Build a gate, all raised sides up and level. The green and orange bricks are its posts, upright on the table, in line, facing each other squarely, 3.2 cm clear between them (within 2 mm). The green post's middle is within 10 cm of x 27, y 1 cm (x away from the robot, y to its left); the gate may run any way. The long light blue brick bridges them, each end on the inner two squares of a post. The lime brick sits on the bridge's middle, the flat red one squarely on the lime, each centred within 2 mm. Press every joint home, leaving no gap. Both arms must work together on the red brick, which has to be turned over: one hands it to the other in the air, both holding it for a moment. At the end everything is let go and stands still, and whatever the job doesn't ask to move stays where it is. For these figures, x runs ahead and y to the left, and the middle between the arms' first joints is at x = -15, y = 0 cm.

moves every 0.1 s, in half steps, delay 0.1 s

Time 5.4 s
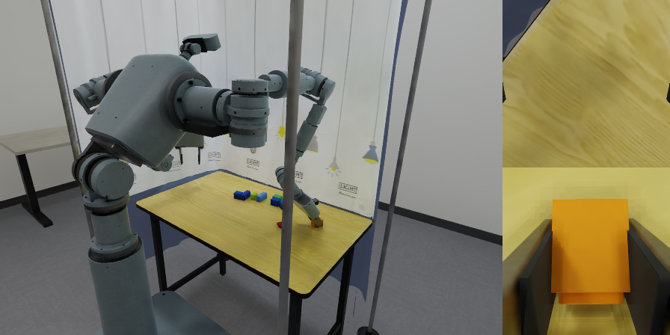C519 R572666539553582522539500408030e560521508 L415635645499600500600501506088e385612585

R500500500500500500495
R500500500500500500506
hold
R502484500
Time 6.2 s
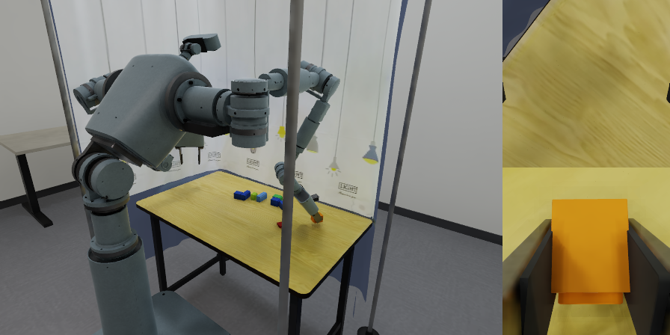C519 R571660541554581525527512404030e563520505 L415635645499600500600501506088e385612585

R422480546564566525500
R407484556565566529500
R400488561565564531500
R396492561565564533500e467576521
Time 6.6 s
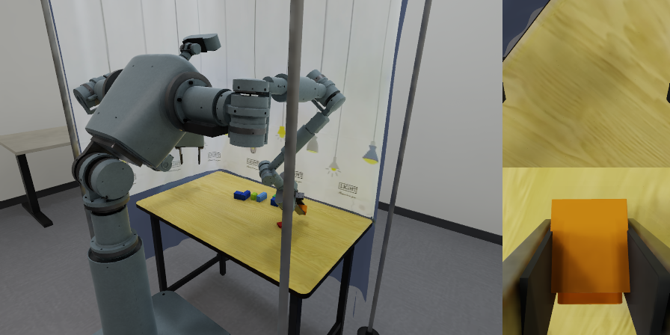C519 R554655551554576537475556421030e566532502 L415635645499600500600501506088e385612585

R393498560564564537500e452574529
R388498565564560539500
R388502563565558541500
R390506562565556543500e429572526
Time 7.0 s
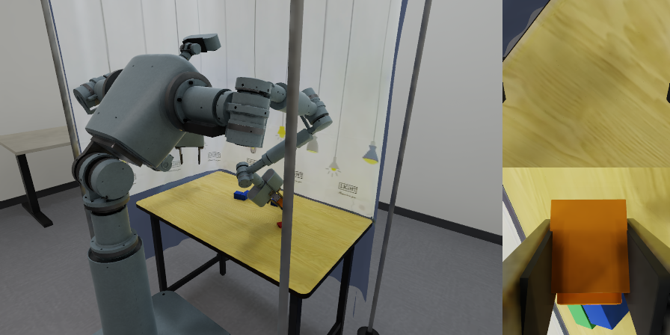C519 R532654565554570548431569478030e557549506 L415635645499600500600501506088e385612585

R388508563565556547500e414560533
R390510564564552549500
R393518560562552552500
R408530548555546547500e411550517
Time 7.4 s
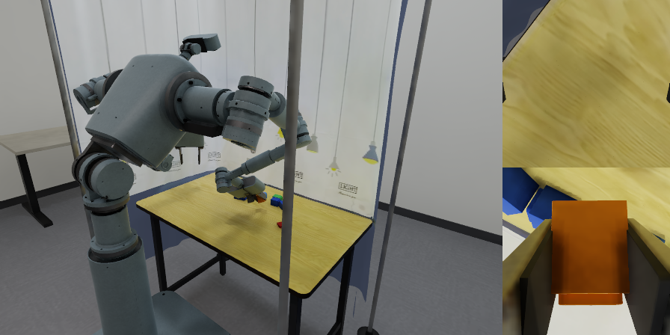C519 R510655579552562558415534539030e542565510 L415635645499600500600501506088e385612585

R421540538549538544500e411520527
R457530526527518520500
R487528508505504503500
R500522502e480482517
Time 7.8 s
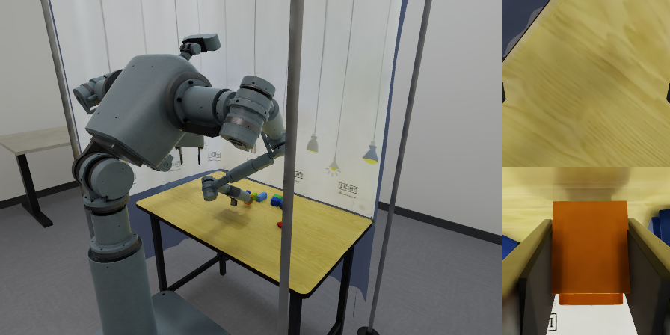C519 R498662586552558563423500563030e527572513 L415635645499600500600501506088e385612585

R502516500e481472521
R499502504
hold
hold
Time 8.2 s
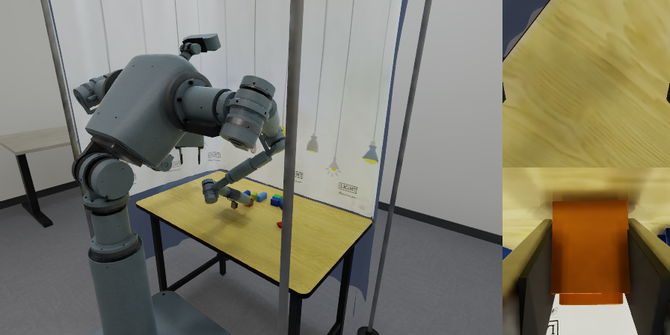C519 R497664586552558563423500563030e524570514 L415635645499600500600501506088e385612585

hold
R500498500500498500514
R498498498500498500513
hold
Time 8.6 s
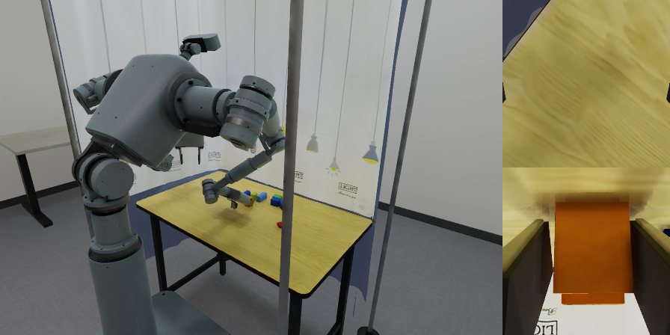C519 R497664586551558563422500563041e524569515 L415635645499600500600501506088e385612585

Re497492505
Re497492507
hold
hold
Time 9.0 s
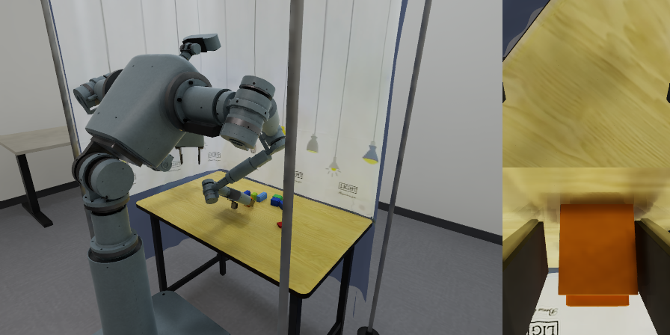C519 R497665586552558563422501563044e524569515 L415635645499600500600501506088e385612585

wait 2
R498484498
R495470495
R505444493491500507516
R517424493482498513516
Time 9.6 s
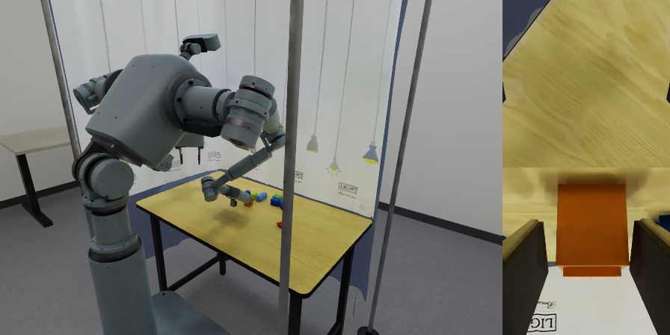C519 R496660584550560562422501562049e527564516 L415635645499600500600501506088e385612585

R569436514469494523505
R607462527458492530500
R639476539458496530500
R634490543460494532500
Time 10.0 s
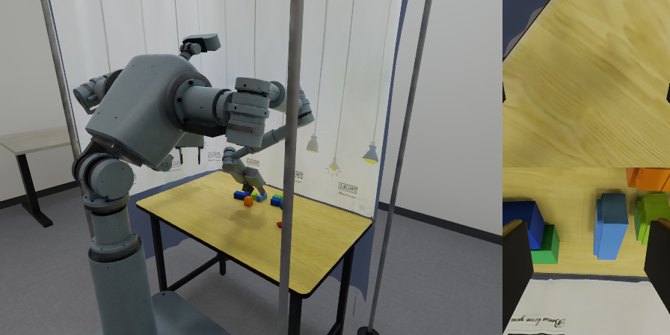C519 R511651587534582546418502557060e548545513 L415635645499600500600501506088e385612585

R608508533469498525500
R576520525479500519500
R538524515488498512500
R522518511
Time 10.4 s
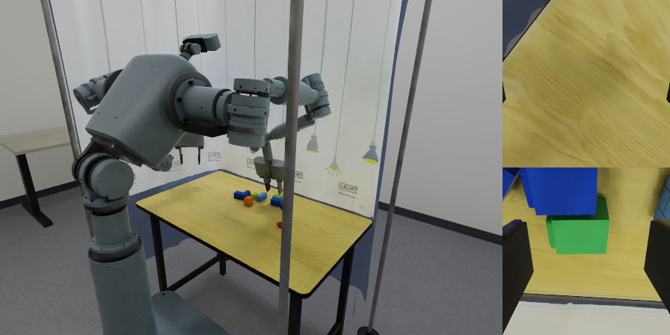C519 R532654594517595527416500554060e558538507 L415635645499600500600501506088e385612585

R507512503
R500504502
Re495492505
hold
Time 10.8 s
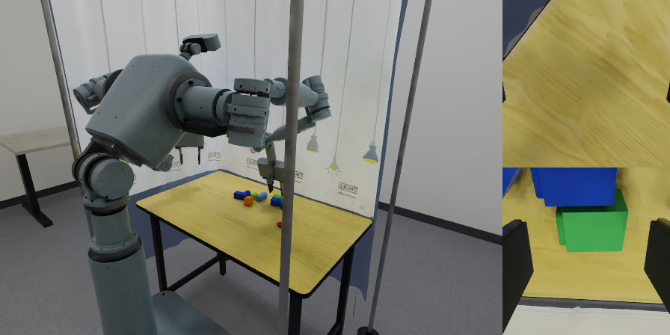C519 R531655594516595527415500553060e558539507 L415635645499600500600501506088e385612585

hold
hold
hold
R502510502
R503520504498498500500
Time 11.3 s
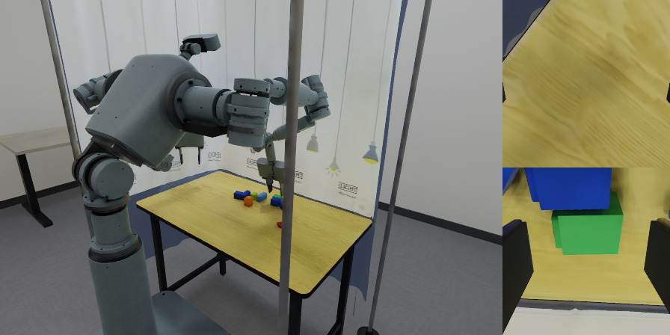C519 R531656594516595527415499553060e558539508 L415635645499600500600501506088e385612585

R505532509
R510542515
R508542513
R506536511
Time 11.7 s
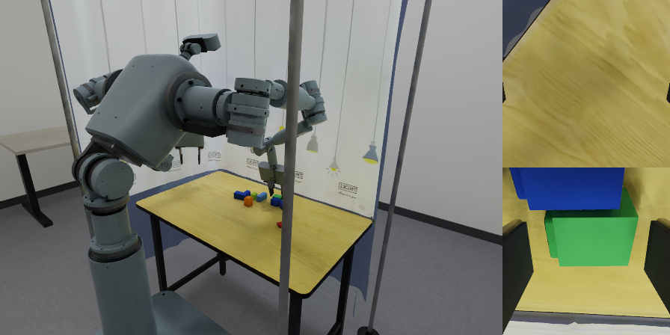C519 R533662597516595526415500553060e555544509 L415635645499600500600501506088e385612585

R501522510500500500489
R499514506500500500489
R502506500500500500483
R505502495500500500486
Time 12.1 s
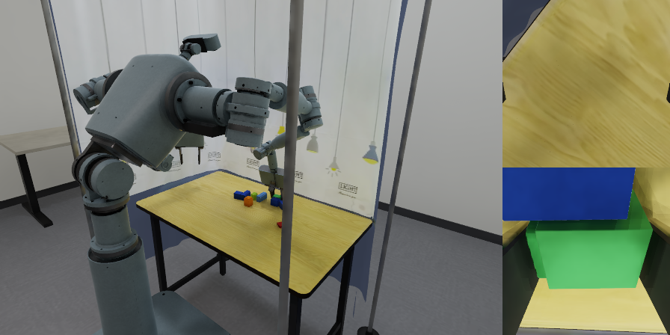C519 R534667599516595526415500553043e553548509 L415635645499600500600501506088e385612585

R502500498500500500494
R500500498500500500494
R498502500500500500494
R498500500500500500504e500510498
hold
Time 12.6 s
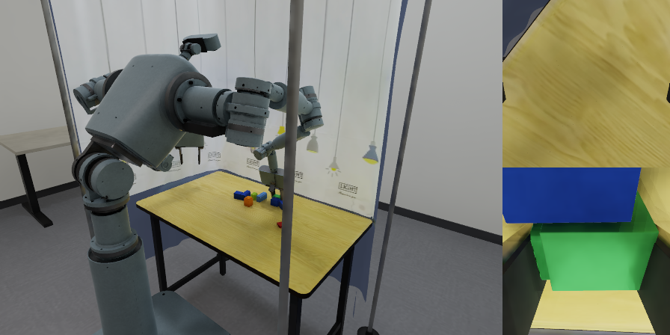C519 R534667598516595527415500553042e553548509 L415635645499600500600501506088e385612585

hold
hold
hold
hold
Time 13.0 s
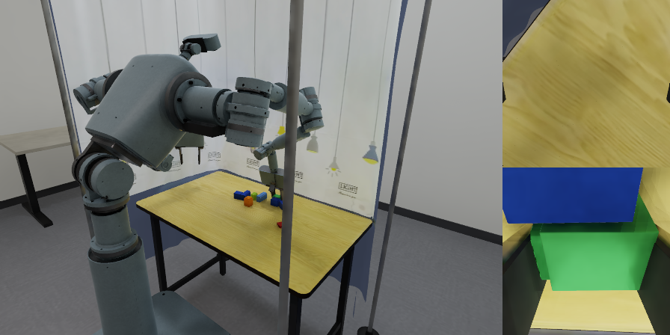C519 R534667598516595527415500553042e554548509 L415635645499600500600501506088e385612585

R502484502
R503468504
R495442497500496500500
R490420489500490500500
R463438455500476500500
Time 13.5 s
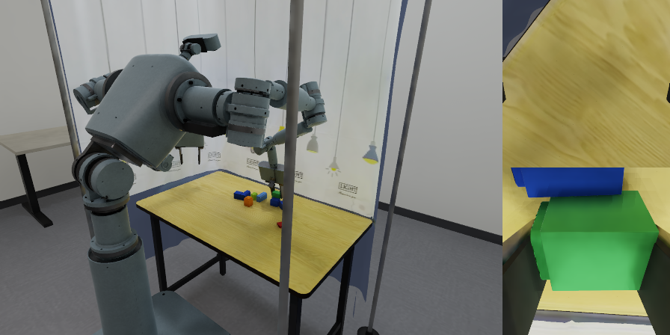C519 R533659597515595526414500550042e557543508 L415635645499600500600501506088e385612585

R436466422500464500500
R424492406498462500500e524444486
R424504406500466500500e510450497
R422520404500466498500
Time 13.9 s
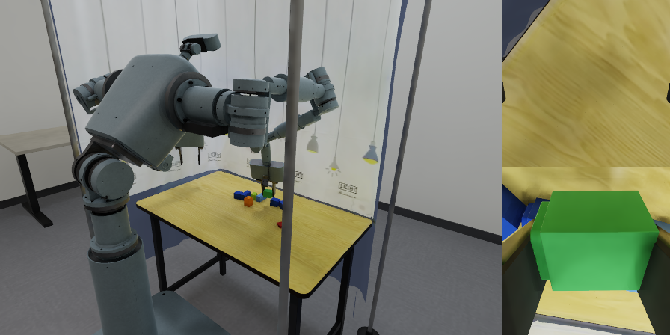C519 R519653581508595529404500529042e563532504 L415635645499600500600501506088e385612585

R415532401500464500500
R432544421500472500500
R453554442500480500500e489530508
R478544473500490500500e489524508
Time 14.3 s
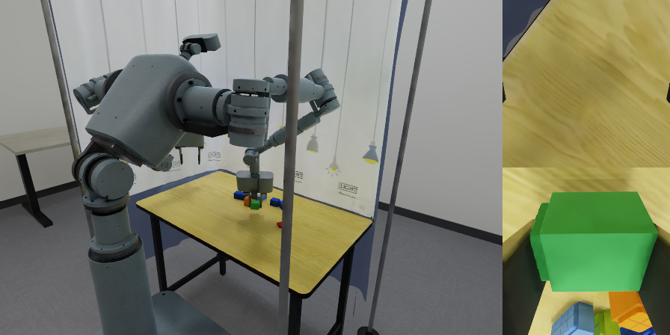C519 R504661563502595531400500505042e563534504 L415635645499600500600501506088e385612585

R495532495
R503520504
R500514502
R500506502
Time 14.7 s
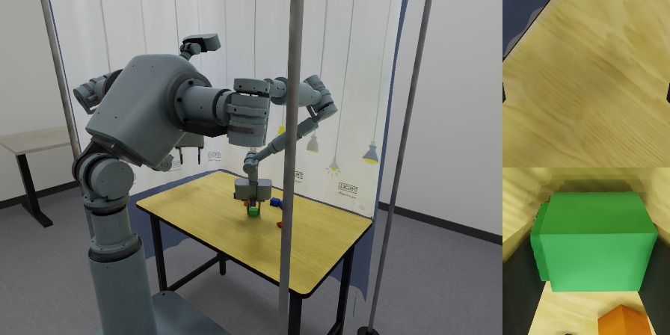C519 R503666562501595531400500504042e562537505 L415635645499600500600501506088e385612585

hold
hold
hold
R500498500500500500514
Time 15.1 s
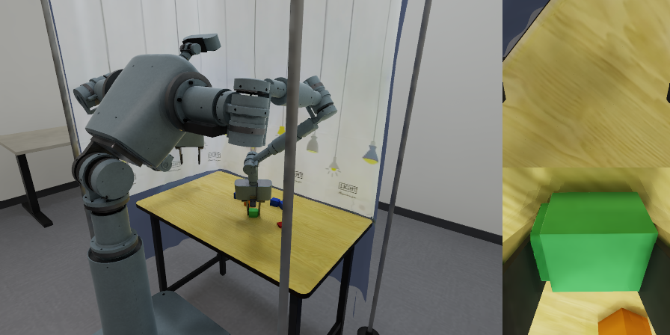C519 R503667562501595531400500504042e562538505 L415635645499600500600501506088e385612585

R498496498500500500513
R498496498
hold
hold
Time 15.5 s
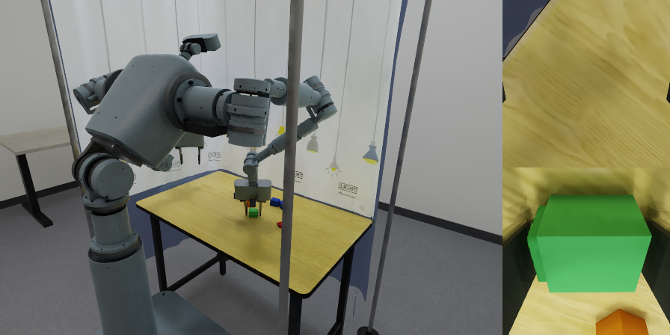C519 R502667561501595530400500503056e562537505 L415635645499600500600501506088e385612585

hold
R502486500
R504474497
R502460498499484496493
R497452494497466494493
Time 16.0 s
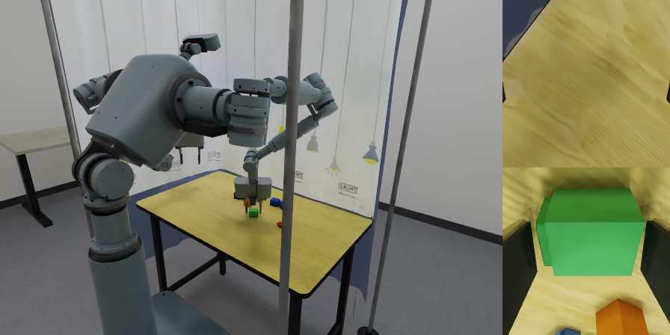C519 R503663561501595530400501501054e562534505 L415635645499600500600501506088e385612585

R502464500499438490500
R507480505500418486500
R508490503502412484500
R505492503504410485500
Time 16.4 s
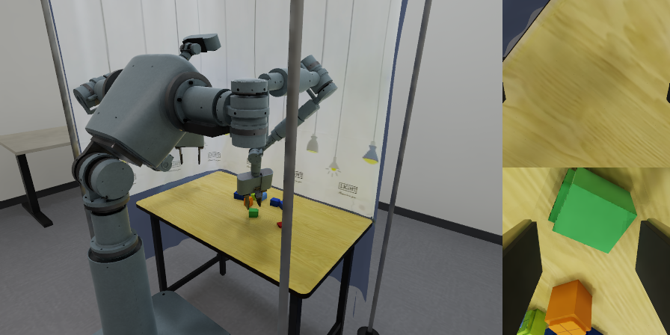C519 R502657560493596528413508452050e559519507 L415635645499600500600501506088e385612585

R504494501504408487500
R507494503506410487500
R506496501510410486500e452452519
R504496501510410488500e439456523
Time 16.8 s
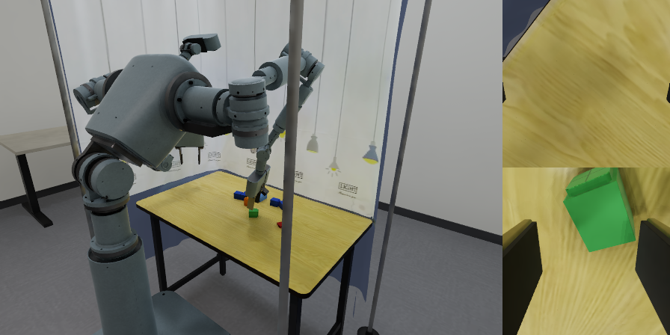C519 R502656560484596524466518408050e548506512 L415635645499600501600501506088e385612585

R502496500513410490500
R503494504517408491500
R504498497517410491500e425480525
R505502493519410491500
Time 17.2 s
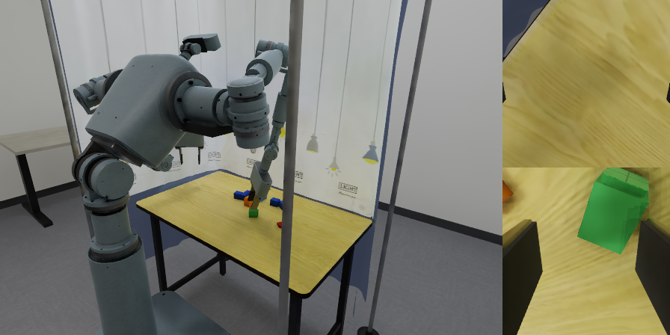C519 R501655560474594520533529410050e533498518 L415635645499600501600501506088e385612585

R503500495521410495500
R506498499523412495500
R502498500526414496500
R498498500526414500500
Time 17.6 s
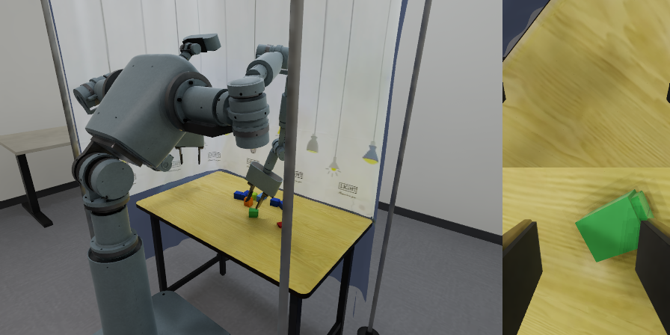C519 R501654560466593516583537458050e534499518 L415635645499600501600501506088e385612585

R500498500531414502500
R502498500532414499500e554526482
R502498498533416501500
R502498502537416503500
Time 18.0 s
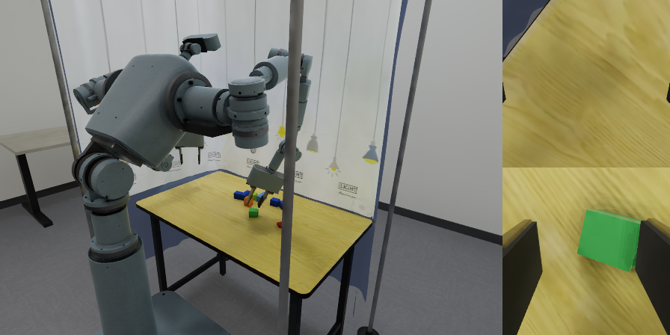C519 R502654559457590511588539527050e544504515 L415635645499600501600501506088e385612585

R502500502539418504500
R500500500539418506500e518524495
R502500500539422506500e506522501
R502502500539424504500
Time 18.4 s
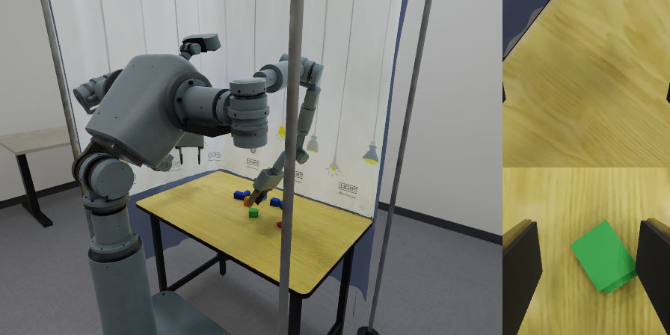C519 R501653559447585506543520588050e552511512 L415635645499600501600501506088e385612585

R502502500535438505500
R500502502529452506500
R500502500517470506500e485504510
R498500500508486503500e469492521
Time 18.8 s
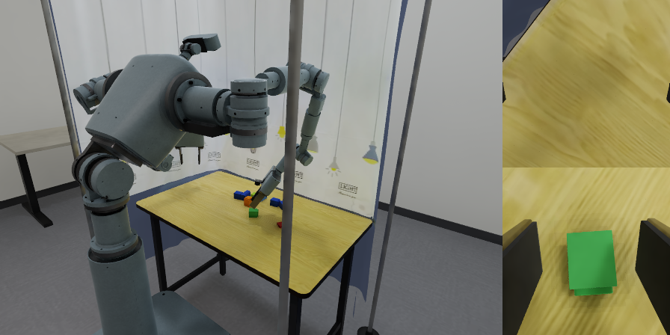C519 R501653559443582503508502600050e555515511 L415635645499600501600501506088e385612585

R500502498504494497500
hold
hold
hold
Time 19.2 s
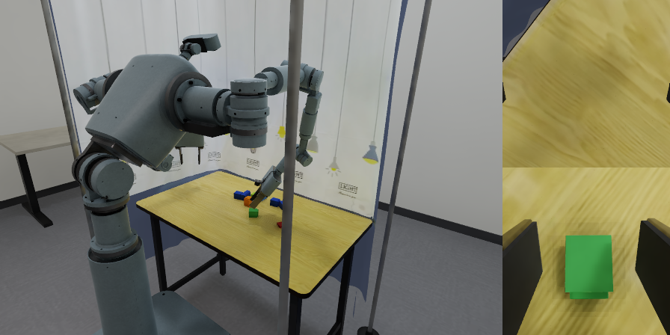C519 R501654559443582503504499600050e552515513 L415635645499600501600501506088e385612585

hold
R500510500
R500520502
R502536502
R502548502
R500546498e488538512
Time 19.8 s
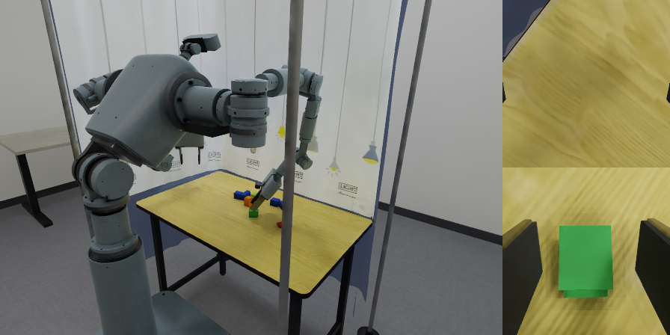C519 R502660560443582503504499600050e551519514 L415635645499600501600501506088e385612585

R499538496e485532510
R500526498498500500487
R500516498500500502487
R500506500500500500483
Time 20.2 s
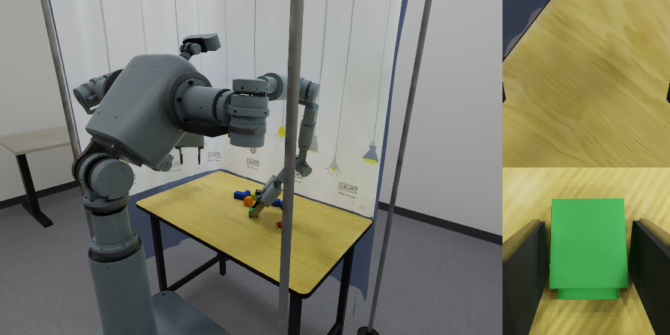C519 R502666559443582503504499600040e550525515 L415635645499600501600501506088e385612585

R500502498500500500486
R500498500500500500494
R500498500500500500494
R500500500500500500494
R500500500500500500504
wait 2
R500484502
R498468502
